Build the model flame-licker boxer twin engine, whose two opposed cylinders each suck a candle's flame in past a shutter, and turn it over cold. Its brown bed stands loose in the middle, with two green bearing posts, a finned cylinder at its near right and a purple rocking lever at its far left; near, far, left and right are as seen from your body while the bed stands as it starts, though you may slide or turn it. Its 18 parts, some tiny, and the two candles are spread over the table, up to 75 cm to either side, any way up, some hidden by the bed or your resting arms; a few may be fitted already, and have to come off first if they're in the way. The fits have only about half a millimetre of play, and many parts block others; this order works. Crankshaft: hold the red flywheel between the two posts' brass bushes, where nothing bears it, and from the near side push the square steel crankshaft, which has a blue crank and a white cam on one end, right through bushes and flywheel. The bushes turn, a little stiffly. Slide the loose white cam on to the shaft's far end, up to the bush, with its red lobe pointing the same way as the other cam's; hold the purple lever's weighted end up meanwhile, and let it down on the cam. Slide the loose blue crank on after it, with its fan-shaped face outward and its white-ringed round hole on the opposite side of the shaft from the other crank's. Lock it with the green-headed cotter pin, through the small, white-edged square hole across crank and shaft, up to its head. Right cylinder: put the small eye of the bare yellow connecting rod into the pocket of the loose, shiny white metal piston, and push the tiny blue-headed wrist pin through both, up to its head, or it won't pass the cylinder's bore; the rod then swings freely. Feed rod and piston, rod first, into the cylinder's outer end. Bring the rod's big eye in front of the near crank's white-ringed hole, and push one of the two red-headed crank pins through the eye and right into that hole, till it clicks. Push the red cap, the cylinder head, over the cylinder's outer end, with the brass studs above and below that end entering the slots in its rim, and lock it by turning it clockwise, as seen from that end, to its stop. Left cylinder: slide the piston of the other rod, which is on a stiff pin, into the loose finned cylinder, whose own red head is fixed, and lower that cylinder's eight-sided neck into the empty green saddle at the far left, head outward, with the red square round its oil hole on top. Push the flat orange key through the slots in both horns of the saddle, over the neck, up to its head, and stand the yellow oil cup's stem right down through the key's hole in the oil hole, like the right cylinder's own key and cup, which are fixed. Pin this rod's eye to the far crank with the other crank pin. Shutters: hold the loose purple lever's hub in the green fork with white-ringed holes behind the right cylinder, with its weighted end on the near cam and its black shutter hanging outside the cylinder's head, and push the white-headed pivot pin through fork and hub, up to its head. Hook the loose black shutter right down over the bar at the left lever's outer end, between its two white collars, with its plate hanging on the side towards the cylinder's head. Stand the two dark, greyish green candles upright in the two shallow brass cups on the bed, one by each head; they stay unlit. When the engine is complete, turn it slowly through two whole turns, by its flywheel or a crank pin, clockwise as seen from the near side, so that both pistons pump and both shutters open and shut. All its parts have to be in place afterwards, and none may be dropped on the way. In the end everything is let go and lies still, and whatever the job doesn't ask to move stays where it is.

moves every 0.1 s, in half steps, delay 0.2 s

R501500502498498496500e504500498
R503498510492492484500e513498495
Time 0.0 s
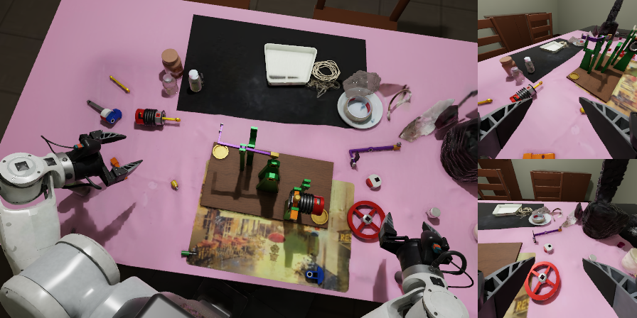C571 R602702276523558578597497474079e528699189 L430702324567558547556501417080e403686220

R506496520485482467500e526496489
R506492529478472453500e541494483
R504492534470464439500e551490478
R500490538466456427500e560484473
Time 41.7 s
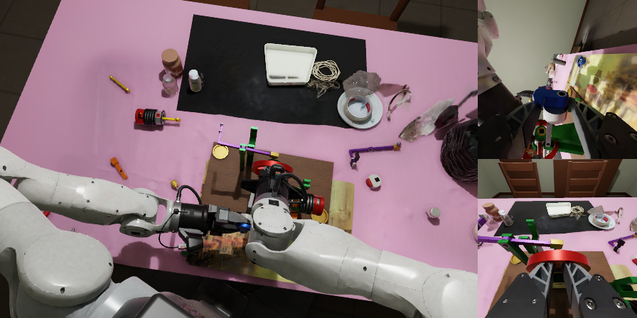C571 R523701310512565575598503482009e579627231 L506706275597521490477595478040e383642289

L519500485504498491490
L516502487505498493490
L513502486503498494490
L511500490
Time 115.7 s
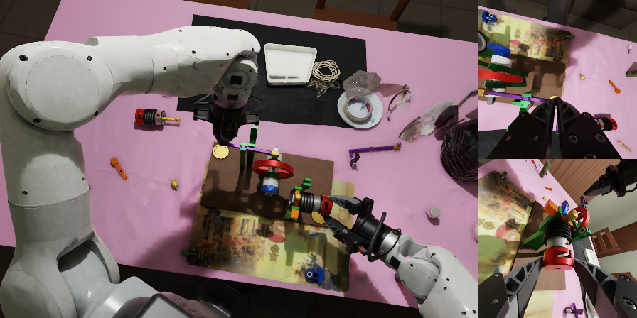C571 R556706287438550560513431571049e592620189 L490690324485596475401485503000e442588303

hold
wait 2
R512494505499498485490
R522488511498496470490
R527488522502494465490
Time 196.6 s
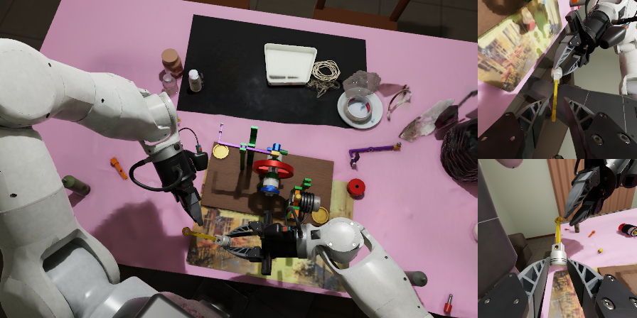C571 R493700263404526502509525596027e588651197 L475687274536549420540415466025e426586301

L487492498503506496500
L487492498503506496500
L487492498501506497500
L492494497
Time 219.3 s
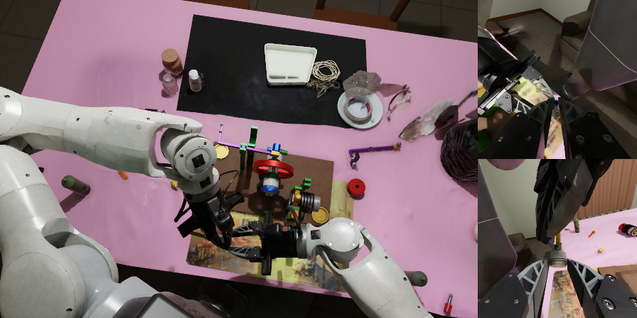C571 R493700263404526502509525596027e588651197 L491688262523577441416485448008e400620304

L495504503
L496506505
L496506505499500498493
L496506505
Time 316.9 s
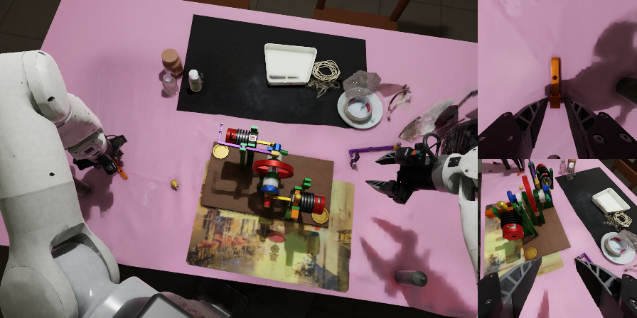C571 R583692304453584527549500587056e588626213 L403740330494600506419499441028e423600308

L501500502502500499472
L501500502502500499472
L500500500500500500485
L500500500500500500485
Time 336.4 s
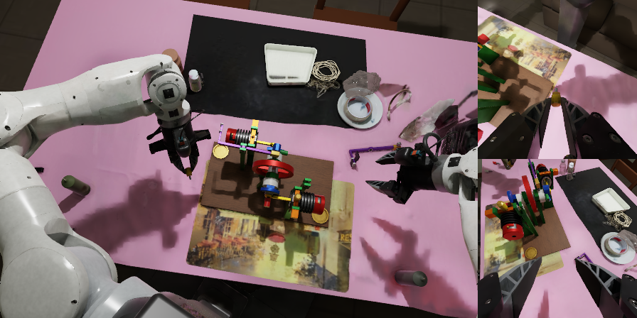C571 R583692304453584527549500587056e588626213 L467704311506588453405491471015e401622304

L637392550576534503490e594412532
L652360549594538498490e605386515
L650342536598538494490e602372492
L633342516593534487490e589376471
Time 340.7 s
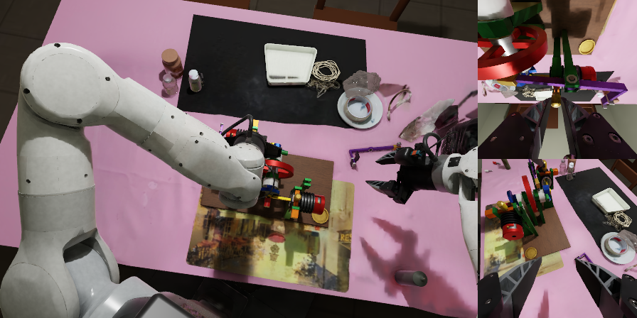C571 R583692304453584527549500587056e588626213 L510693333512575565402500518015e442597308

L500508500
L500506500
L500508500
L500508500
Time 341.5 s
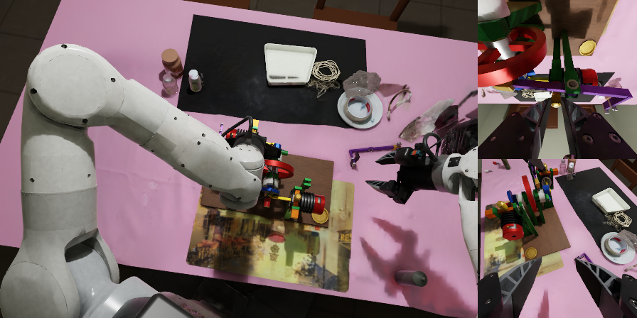C571 R583692304453584527549500587056e588626213 L510695333512575565402500518016e443598308

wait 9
L499504498502502499514
L499504498502502499507
L498502496501500502505
hold
hold
hold
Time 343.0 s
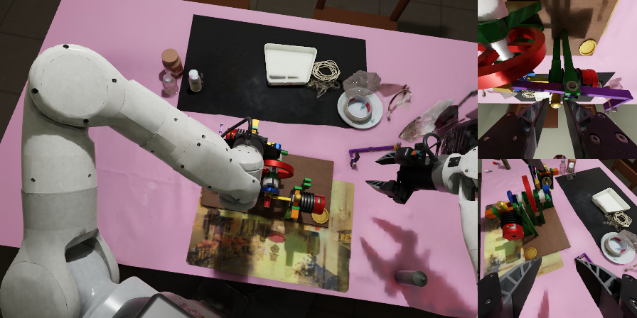C571 R583692304453584527549500587056e588626213 L510695332512575565402500518023e443598308

hold
L499498498
L500496496
L499488489
L499484485
L498480483
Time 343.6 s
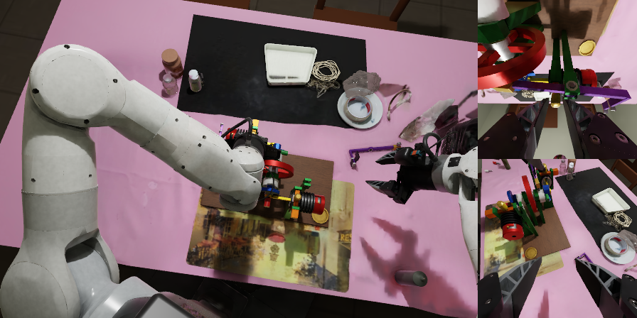C571 R583692304453584527549500587056e588626213 L509695332511575566402500517023e443597308

L497478481
L498486488
L500494496
hold
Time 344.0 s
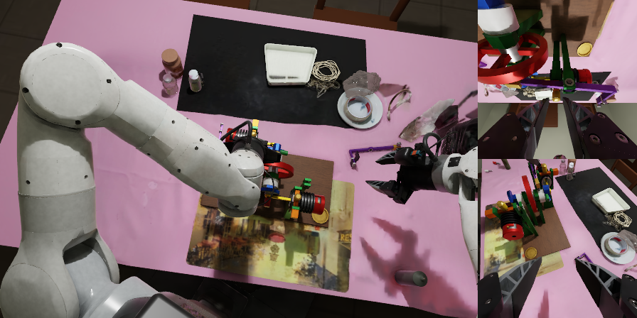C571 R583692304453584527549500587056e588626213 L509691329512575566402500518023e443595307

hold
L489496510500498500500e490496498
L466486538501488502500e478484493
L431472575505472502500e465470485
L400452607509458500500e451456476
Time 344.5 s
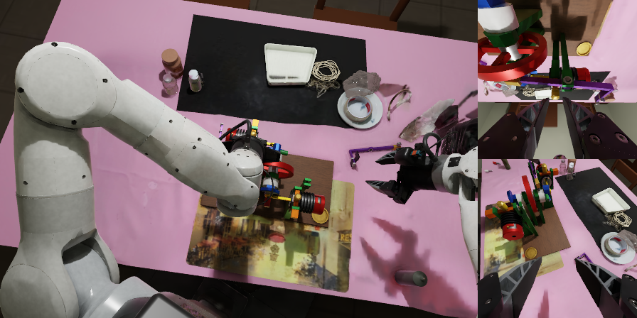C571 R583692304453584527549500587056e588626213 L506690331509575566401499515023e440593306

L369436621508448498500e435450466
L343420623508440494500e420448456
L324412613508432485500e411452447
L317414594506430477500e406460441
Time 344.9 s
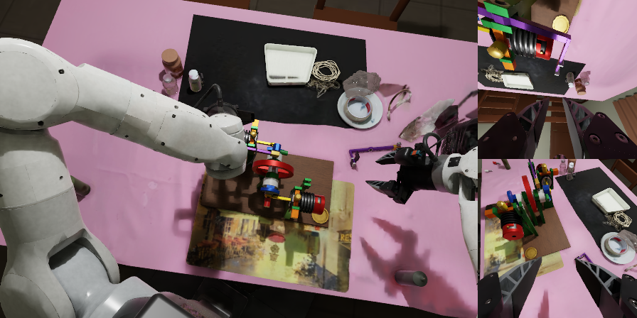C571 R583692304453584527549500587056e588626213 L480679353486573567402500479023e428585300

L316424572502430470500e404472437
L327436548501432463500e406484437
L346450529501438459500e411496438
L370468514498446458500e418506443
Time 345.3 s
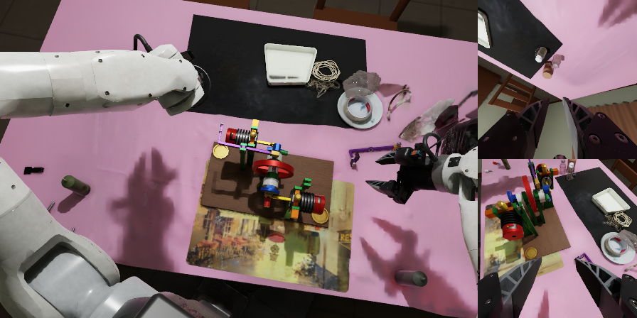C571 R583692304453584527549500587056e588626213 L444665367470577555426517435023e410579288

L393480507499454460500e432514452
L420490503500462466500e444516462
L444496500499474473500e461516473
L469498501501484484500e476510483
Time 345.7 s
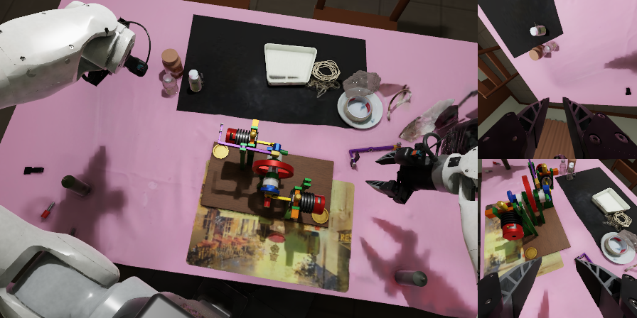C571 R583692304453584527549500587056e588626213 L423662368476586544459532415023e396580279

L486496503501494493500e489504492
L496498502
hold
hold
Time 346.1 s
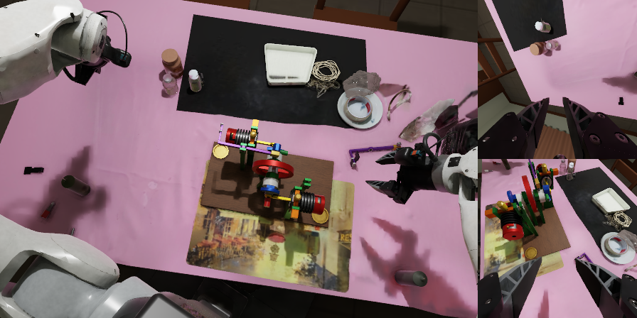C571 R583692304453584527549500587056e588626213 L419661368479588543467535412023e392582276

hold
L496508497498498501500e503500501
L493530488491498500500e507496505
L488558468481498499500e515492510
L478582450471498497500e523488513
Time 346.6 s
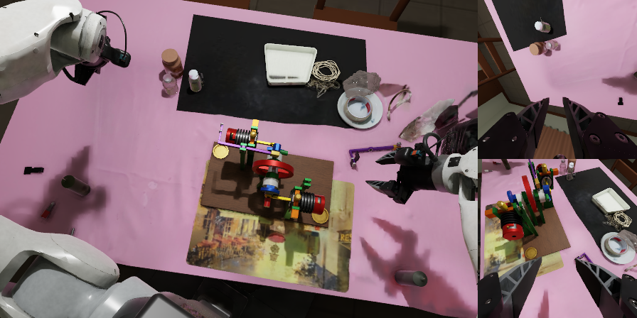C571 R583692304453584527549500587056e588626213 L419663367479589541467534412023e393581276

L472600433464494496500e530488518
L462608418461490495500e538488525
L455608406461484494500e544486529
L449602398461478491500e551488532
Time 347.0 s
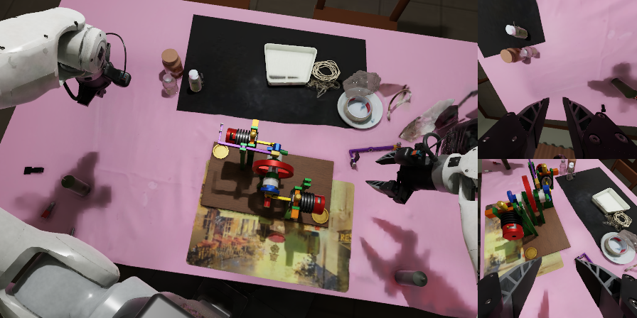C571 R583692304453584527549500587056e588626213 L415683354484597518472513405023e399579280

L446592397466472491500e555492536
L439576405471466493500e559498539
L434562417478462493500e562502540
L425546435489458497500e564506541
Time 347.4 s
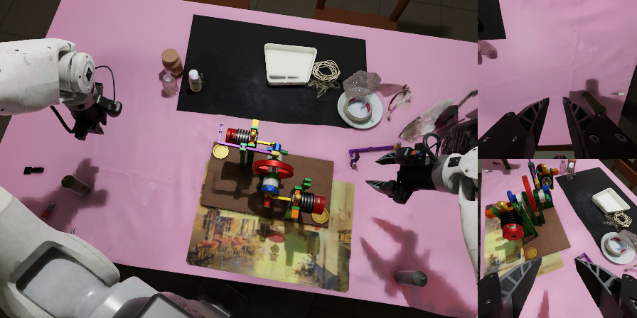C571 R583692304453584527549500587056e588626213 L408700336492600494488493401023e407578286

L420530456498456501500e566510540
L415514477507458505500e565516538
L409500498516462510500e563520535
L405488514521468514500e560524532
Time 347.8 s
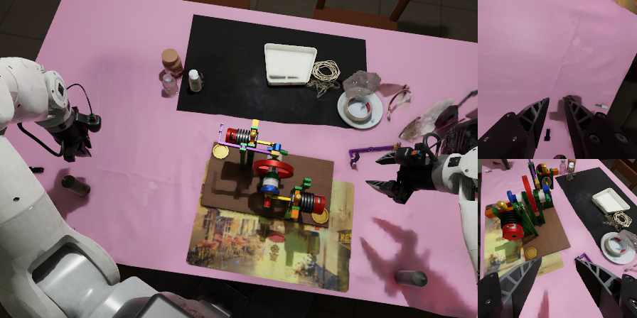C571 R583692304453584527549500587056e588626213 L396708325501599488518488402023e420579294

L407476524524472517500e556526529
L414466534525478518500e550526526
L423462534523484517500e542524521
L438464533522490516500e533522516
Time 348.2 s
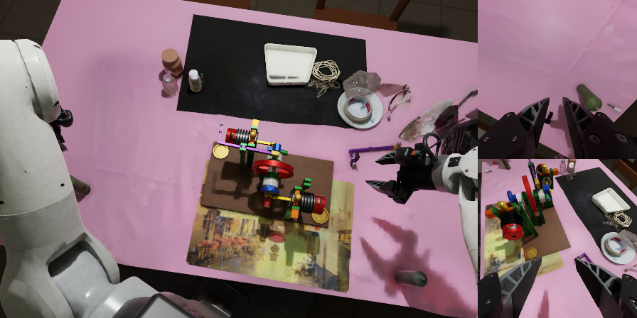C571 R583692304453584527549500587056e588626213 L377704331493599508542510410023e432584300

L453468527515492512500e526516511
L473480514508496507500e517510507
L488492504e508506503
L496498500
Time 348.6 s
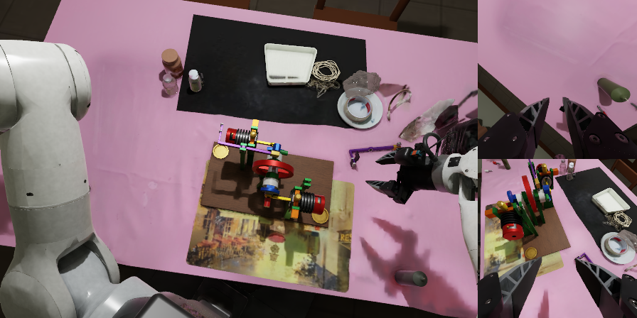C571 R583692304453584527549500587056e588626213 L368698337485597519546524415023e437587303

hold
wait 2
L501512488499496498500e498508505
L500546462494486489500e486526516
L497586420488472481500e466554529
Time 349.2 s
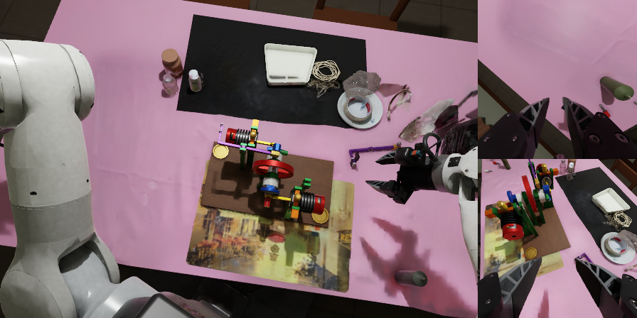C571 R583692304453584527549500587056e588626213 L367698337485597519546524415023e437589304

L491612385485460476500e449576536
L484616362486452473500e436590533
L474606347486448478500e427594525
L464586350490448485500e427590511
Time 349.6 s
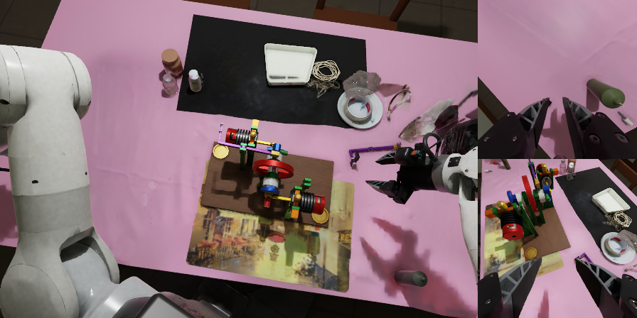C571 R583692304453584527549500587056e588626213 L366715321495599512567512427023e430599308

L463562366494452489500e433578501
L465540390495462496500e445560495
L476522429497476499500e466536495
L493508470499490498500e486516498
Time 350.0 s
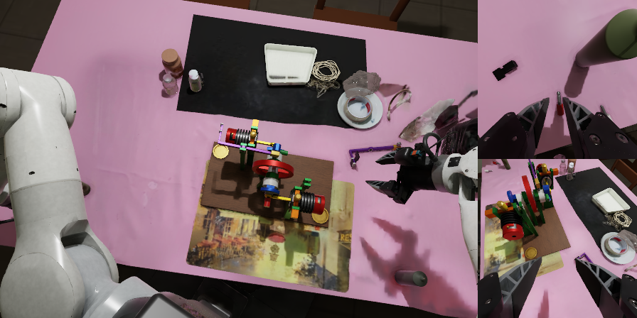C571 R583692304453584527549500587056e588626213 L358731292502600507590501457023e416615311

L502502490
hold
hold
hold
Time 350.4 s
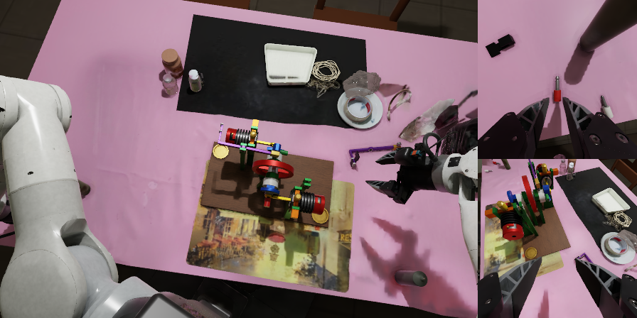C571 R583692304453584527549500587056e588626213 L357732288502600507592501461023e413619310

L502512499
L504522500497500499500
L502516504
L502516504
L499518503
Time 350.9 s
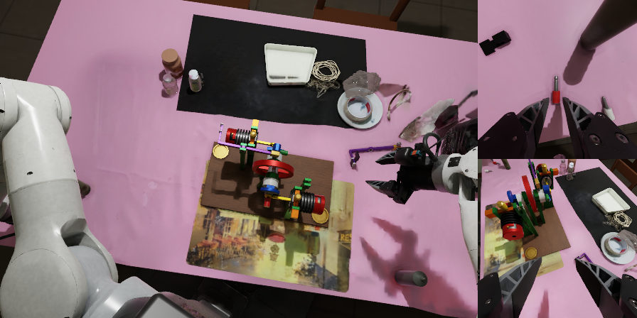C571 R583692304453584527549500587056e588626213 L358735288503600506592500461023e413620310

L501518502
L498514501
L500514500
L500510500
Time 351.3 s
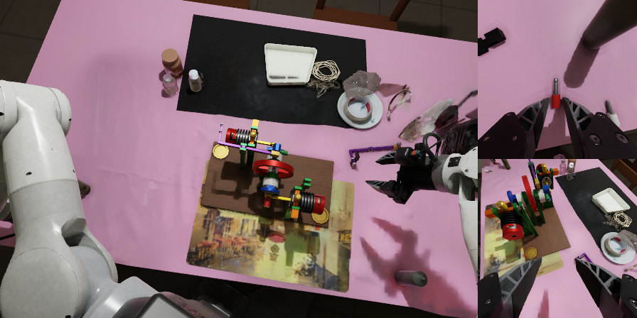C571 R583692304453584527549500587056e588626213 L358738288503600506592500461023e412622310

L501508502e491494496
L498504501e491492496
L500502504
L500500504500500500477
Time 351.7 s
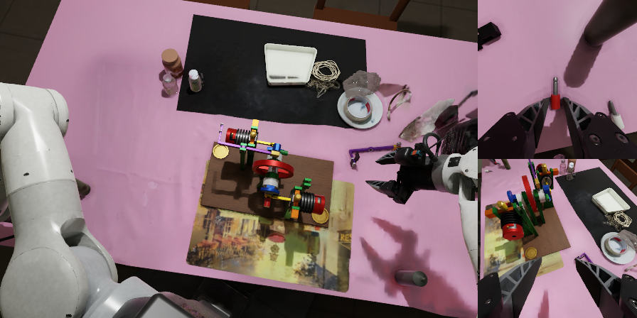C571 R583692304453584527549500587056e588626213 L358739288502600506592500461023e411622310

L499500503500500500477
L499500503500502500486
L499500503500502500486
L499500503500500500486
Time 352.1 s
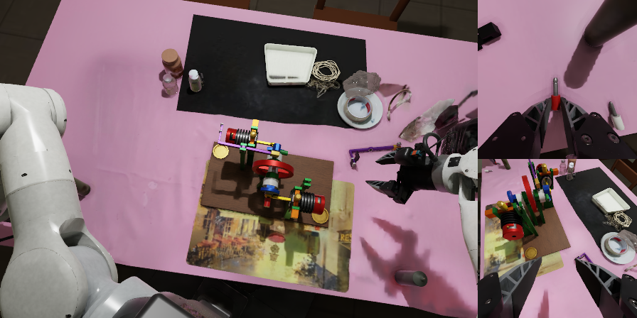C571 R583692304453584527549500587056e588626213 L358740288503600506592500461014e410621309

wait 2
L501492502
L501484502
L501476502
L501472502
L499470503
L499482503
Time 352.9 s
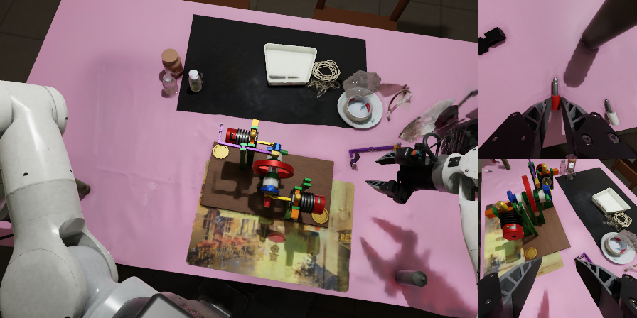C571 R583692304453584527549500587056e588626213 L358736288503600506592500461014e411620310

L501494502
hold
hold
hold
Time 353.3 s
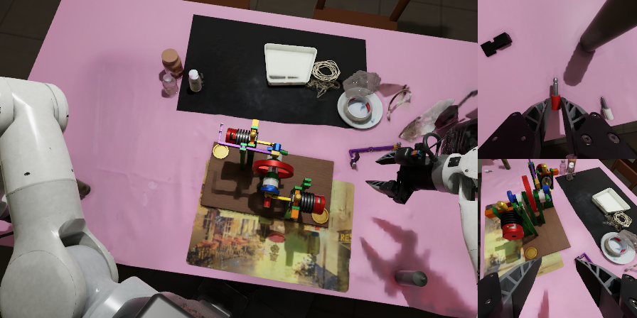C571 R583692304453584527549500587056e588626213 L358733288503600506592500461014e413618310

hold
L498492510501506502490
L496484518502510504490
L493480522500512504490
L492480520500512504490
L493480522499512503490
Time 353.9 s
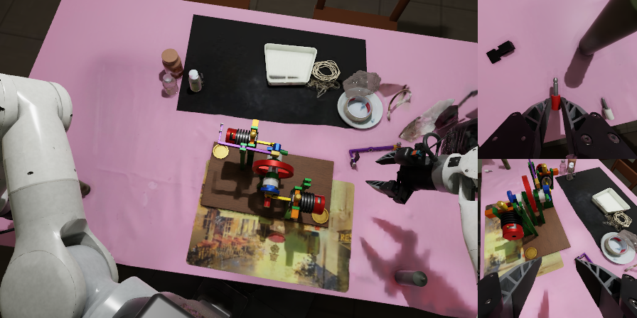C571 R583692304453584527549500587056e588626213 L358731291501600506590501457014e415617311

L497486515499508503490
L500486518499510503490
L503484519499512503490
L505482522500512504490e516480501
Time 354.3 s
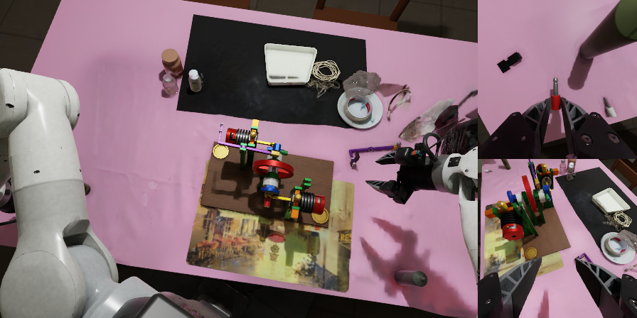C571 R583692304453584527549500587056e588626213 L357728295500600506587503451014e418616311

L507482521499512503490e516478501
L509482525499512503490
L504488516499508503490
L507488514499508503490
